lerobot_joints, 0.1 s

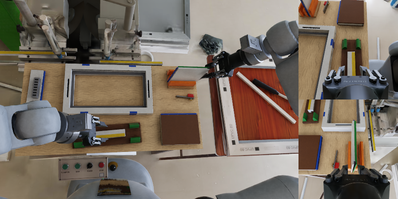R joints 55 28 -96 81 43 -6 -81, 470 -320 310, -3 47 -88, 100 4 -1, 26. L joints 94 49 -57 -141 -100 22 14, 244 31 279, 6 -50 -86, -99 -11 0, 41. Camera 142 9 1068, 27 -15 -95, 0 -99 16
{"right_j1.pos": 54.6, "right_j2.pos": 27.8, "right_j3.pos": -95.8, "right_j4.pos": 81.0, "right_j5.pos": 43.4, "right_j6.pos": -5.7, "right_j7.pos": -81.3, "right_grip.pos": 26, "left_j1.pos": 93.6, "left_j2.pos": 48.8, "left_j3.pos": -56.8, "left_j4.pos": -141.3, "left_j5.pos": -100.0, "left_j6.pos": 22.3, "left_j7.pos": 13.7, "left_grip.pos": 40}

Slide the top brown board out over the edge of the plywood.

{"right_j1.pos": 55.2, "right_j2.pos": 27.6, "right_j3.pos": -95.7, "right_j4.pos": 80.6, "right_j5.pos": 43.3, "right_j6.pos": -5.6, "right_j7.pos": -81.8, "right_grip.pos": 25, "left_j1.pos": 93.6, "left_j2.pos": 48.8, "left_j3.pos": -56.8, "left_j4.pos": -141.3, "left_j5.pos": -100.0, "left_j6.pos": 22.3, "left_j7.pos": 13.7, "left_grip.pos": 41}
